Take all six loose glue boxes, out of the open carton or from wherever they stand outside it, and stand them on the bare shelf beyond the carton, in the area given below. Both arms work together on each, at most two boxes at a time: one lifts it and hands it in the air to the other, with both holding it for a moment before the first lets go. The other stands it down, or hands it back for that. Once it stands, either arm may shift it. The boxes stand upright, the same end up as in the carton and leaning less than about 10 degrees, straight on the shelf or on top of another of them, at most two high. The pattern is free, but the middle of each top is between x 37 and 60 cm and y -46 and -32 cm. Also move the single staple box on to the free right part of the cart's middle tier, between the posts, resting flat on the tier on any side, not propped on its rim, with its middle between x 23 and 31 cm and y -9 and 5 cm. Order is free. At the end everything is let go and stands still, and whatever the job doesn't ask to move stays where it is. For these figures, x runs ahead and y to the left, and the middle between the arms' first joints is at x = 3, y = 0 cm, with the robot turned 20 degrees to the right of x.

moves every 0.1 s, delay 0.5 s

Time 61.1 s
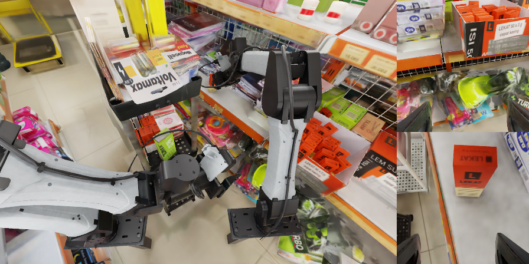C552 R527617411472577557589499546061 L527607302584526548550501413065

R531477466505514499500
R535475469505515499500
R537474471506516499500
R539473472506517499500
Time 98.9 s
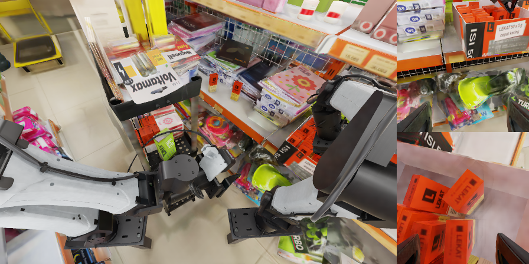C552 R610609317558580487452521415062 L527607302584525548550501413065

R503488505504500497500
R503488505504500497500
R502488504504500498500
R502489504503500498500
R503488505504500497500
R503488505504500497500
R503488504503500497500
R502488504503500497500
R503488504503500497500
R503488504503500497500
R503488504503500497500
R503488504503500497500
R503488504504500497500
R503488504504500497500
R502489503503500498500
R502490503503500498500
R502490503503500498500
R502491503503500498500
R502491503503500498500
R501495501501500499495
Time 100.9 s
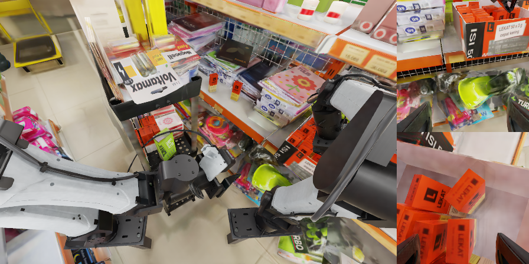C552 R610609317558580487452522415062 L527607302584525548550501413065

R500500500500500500495
R501502501502503500490
R502504503504506499490
R502504502503505500490
R502504501502504500490
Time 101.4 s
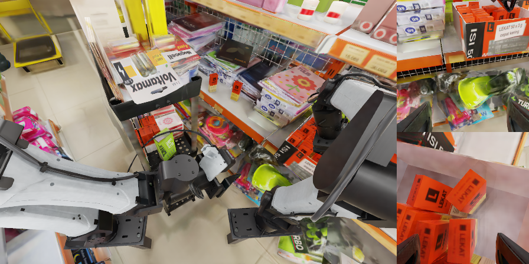C552 R610609317559580488452522415061 L527607302584525548550501413065

R502506501500502500490
R501508501498501501491
R501511500496501502495
R501510499496501502500
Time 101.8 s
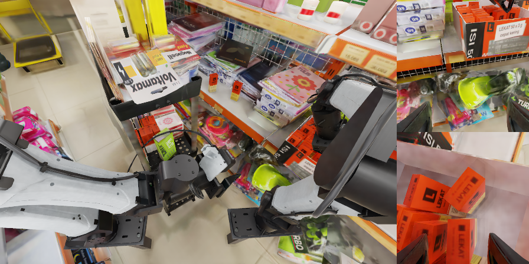C552 R610610317558581486449522417048 L527607302584525548550501413065

R500508499497500502500
R501503500
R501504499498500501500
R500506499
